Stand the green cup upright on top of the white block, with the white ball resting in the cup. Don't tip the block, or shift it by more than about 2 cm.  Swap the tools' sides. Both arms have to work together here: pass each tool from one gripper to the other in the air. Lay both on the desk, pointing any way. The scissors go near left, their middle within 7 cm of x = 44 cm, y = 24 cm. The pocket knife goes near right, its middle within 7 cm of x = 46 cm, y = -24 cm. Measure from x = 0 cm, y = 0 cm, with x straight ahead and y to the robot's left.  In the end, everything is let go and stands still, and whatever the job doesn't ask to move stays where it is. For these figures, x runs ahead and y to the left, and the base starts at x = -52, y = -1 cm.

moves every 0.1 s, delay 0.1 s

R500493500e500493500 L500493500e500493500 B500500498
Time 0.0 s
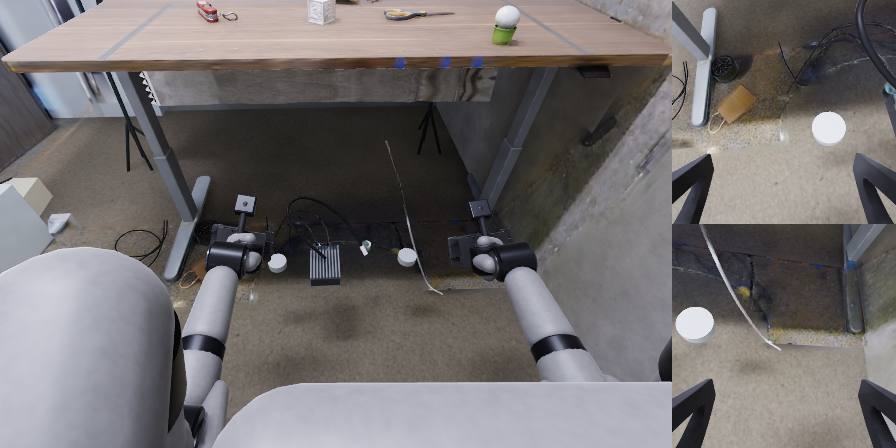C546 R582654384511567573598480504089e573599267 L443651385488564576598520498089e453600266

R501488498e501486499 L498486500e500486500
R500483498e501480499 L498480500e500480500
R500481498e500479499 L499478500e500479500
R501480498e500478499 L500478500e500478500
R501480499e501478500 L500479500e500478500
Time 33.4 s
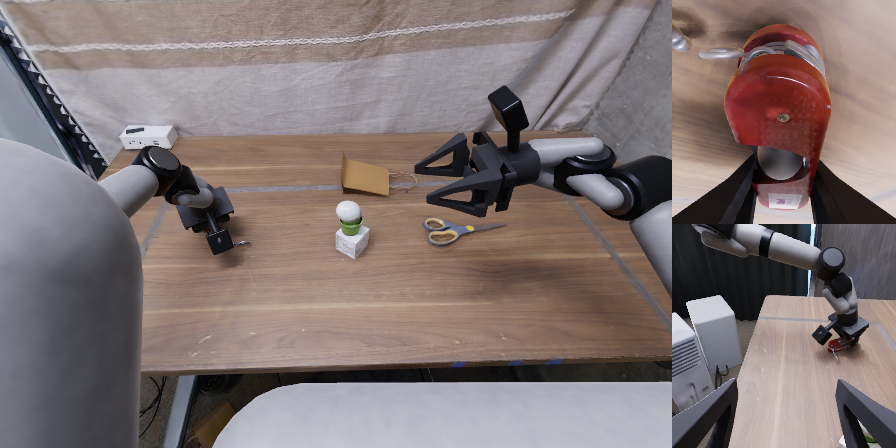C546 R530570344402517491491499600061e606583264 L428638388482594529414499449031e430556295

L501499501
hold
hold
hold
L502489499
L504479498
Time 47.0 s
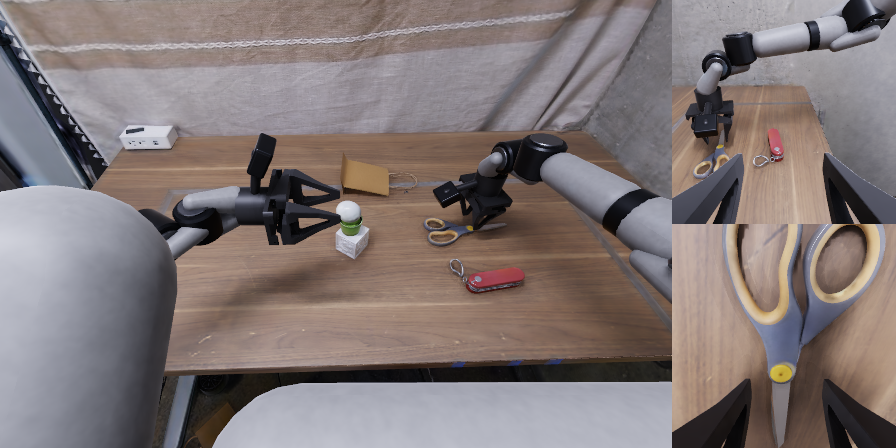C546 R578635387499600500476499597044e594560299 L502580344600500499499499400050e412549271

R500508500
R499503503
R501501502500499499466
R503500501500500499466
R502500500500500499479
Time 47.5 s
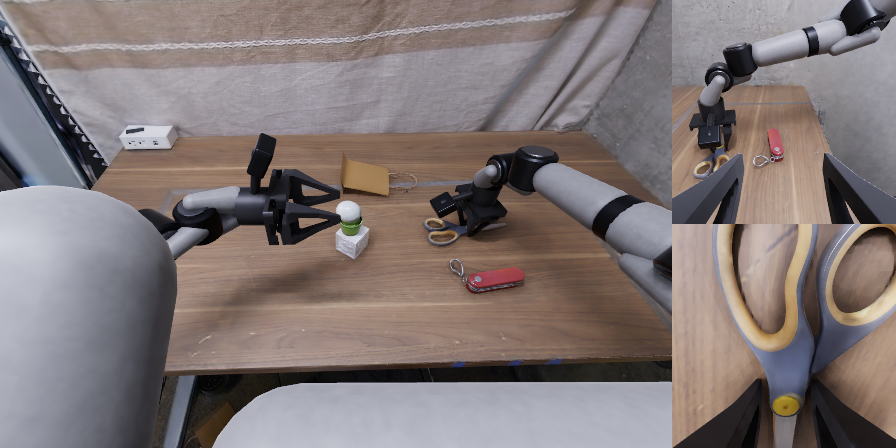C546 R577639386499600500476500597027e592560300 L502580344600500499499499400050e412549271

R502500500500500499487
R502500500500500499487
R502500500500500499487
hold
hold
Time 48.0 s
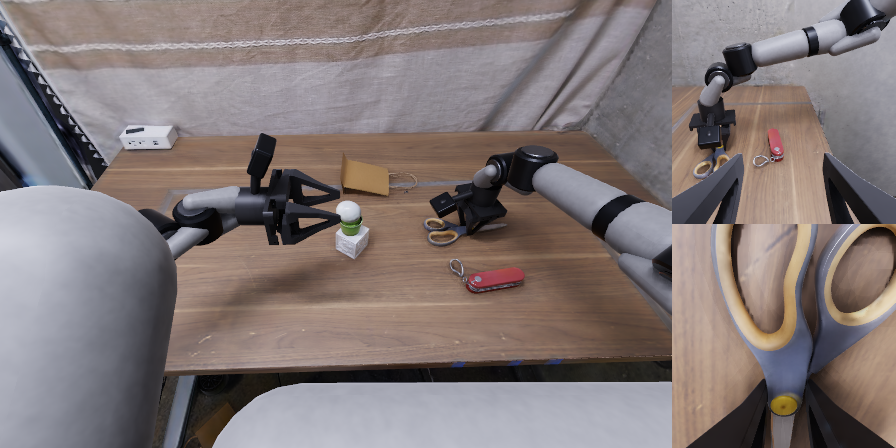C546 R577639386499600500475500597023e592560300 L502580344600500499499499400050e412549271

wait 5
R499490499
R498481498
R492464496500500502490
R491451495
R485445491500500508490
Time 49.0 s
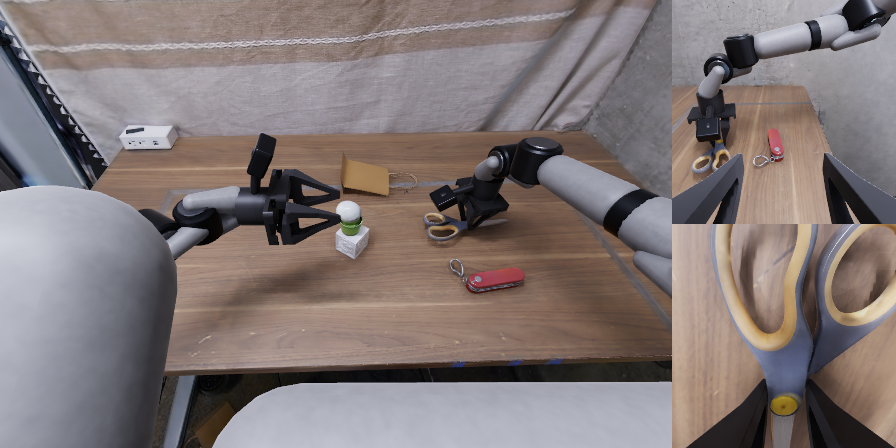C546 R575632385498600500476500597023e596558298 L502580344600500499499499400050e412549271

R478446485499501514490
R472457478497503520490e523477484
R468464475496503524490e521481483
R467468475497503526490
R464469474497503527490
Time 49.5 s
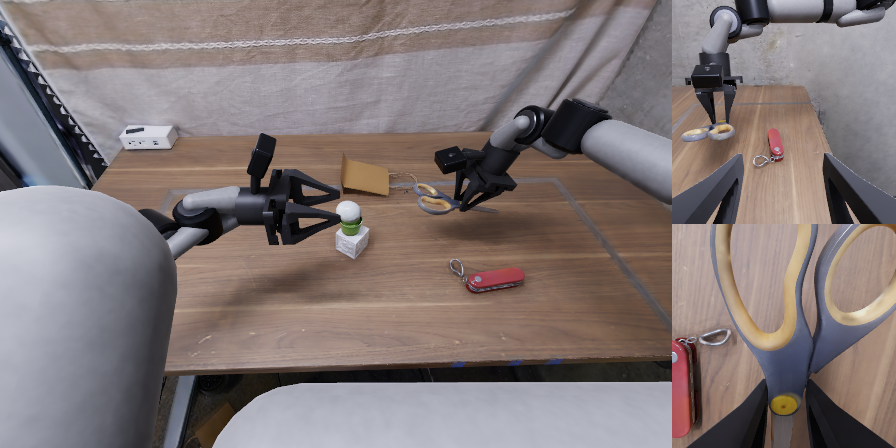C546 R560609376466594496479496598023e606549291 L502580344600500499499499400050e412549271

R466473473496504527490
R465475472496503527490
R464473472497503527490
R464473471497503527490
R464472471496503527490
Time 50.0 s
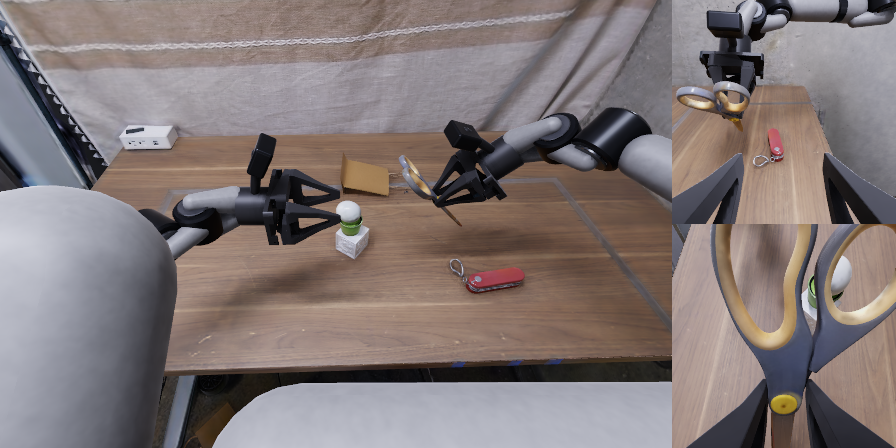C546 R542594363425566496489494599023e613550281 L502580344600500499499499400050e412549271

R464472472496503527490
R463471472497502528490
R463471472497502528490
R466474474496503525490
R468474475497502523490
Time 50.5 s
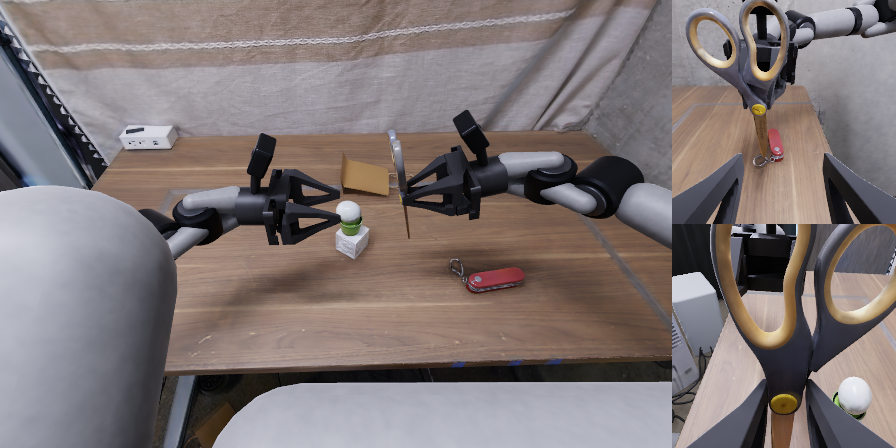C546 R524581350403523498497497600023e616556273 L502580344600500499499499400050e412549271

R476480480498501518490
R482485485498500514490
R490490491498500508490
R493491494499499504490
R496493497
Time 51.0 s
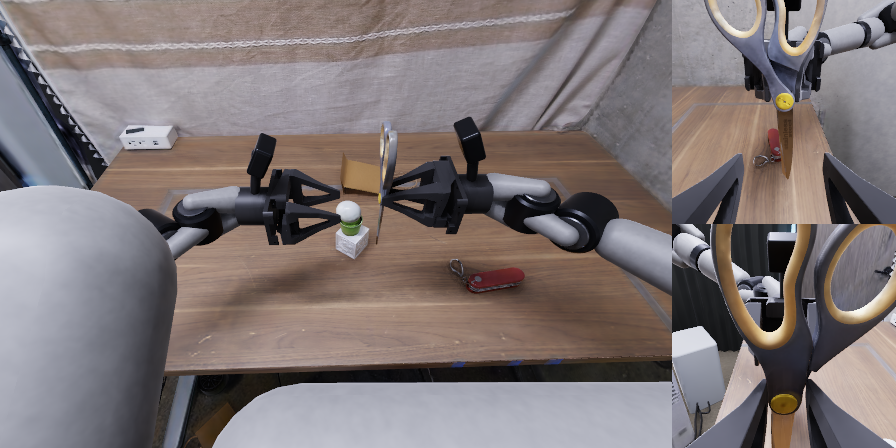C546 R517575344400501501501500600023e616561270 L502580344600500499499499400050e412549271

R497494497
R497494497
R497494497
R497495497
R498497498
R499498499
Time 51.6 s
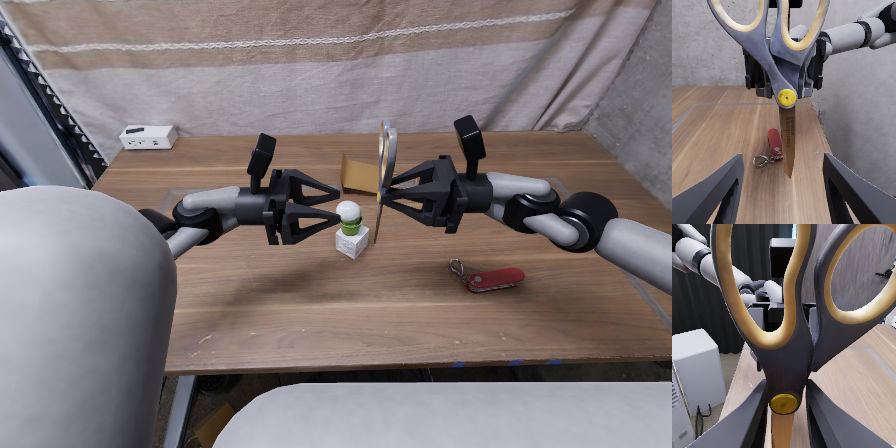C546 R516574344400500500500500600023e616561270 L502580344600500499499499400050e412550271

R499498499
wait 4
L507500499
L514501497
L523500497499500500500
L530500496
L531498496
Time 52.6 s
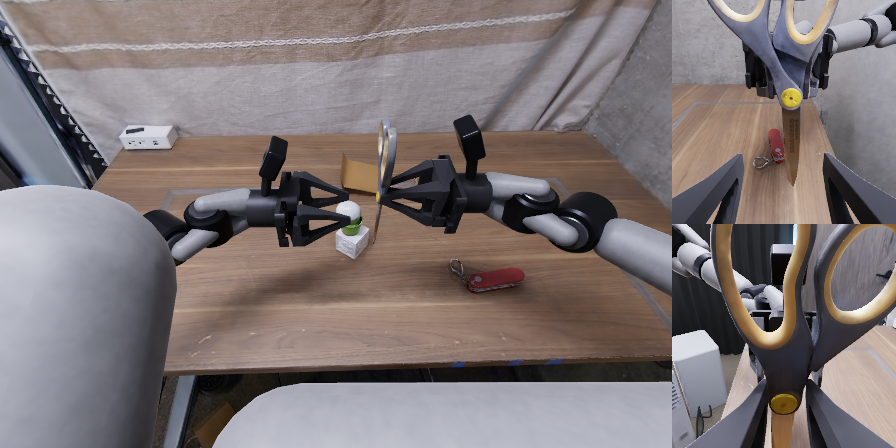C546 R516574344400500500500500600023e616561270 L507582344600501501501498400050e413552272

L528495498
L521495499
L516496499
L509497499501500500460
L504497499500500500460
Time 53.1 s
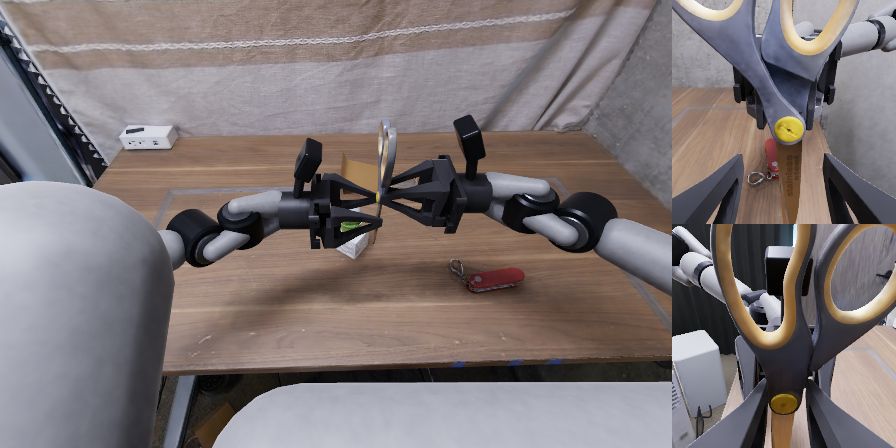C546 R516574344400500500500500600023e616561270 L517582344600500500500498400043e416557275

L502498499500500500471
L501498500500500500492
L501498500500500500492
L501498500500500500493
L501498500
